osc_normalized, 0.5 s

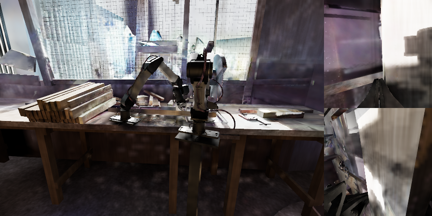R 249 -195 64, 68 13 -73, -71 -14 -69, 90. L 304 -71 25, -25 -49 -84, -89 -23 40, 0. Camera -741 -364 356, 88 40 -27, 42 -91 0

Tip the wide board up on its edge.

[0.064, 0.016, 0.082, 0.004, 0.012, -0.001, -1.00, 0.014, 0.005, -0.002, 0.000, 0.001, 0.006, 1.00]
